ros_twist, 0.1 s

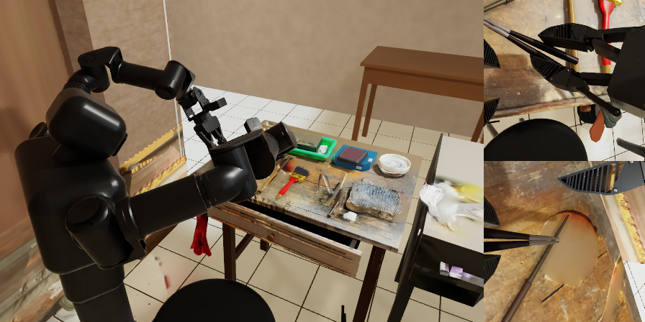R 568 55 60, 3 66 -75, 100 -4 0, 26. L 501 118 111, 19 -54 -82, -94 -34 0, 26. Camera -58 -822 765, 48 70 -53, 82 -57 0

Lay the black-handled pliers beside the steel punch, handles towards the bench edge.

right_twist: {linear: {x: 0.216, y: -0.222, z: -0.008}, angular: {x: 0.11, y: 0.02, z: -1.30}}
right_gripper: {position: 0.000}
left_twist: {linear: {x: 0.000, y: 0.000, z: 0.000}, angular: {x: 0.00, y: 0.00, z: 0.00}}
left_gripper: {position: 0.026}
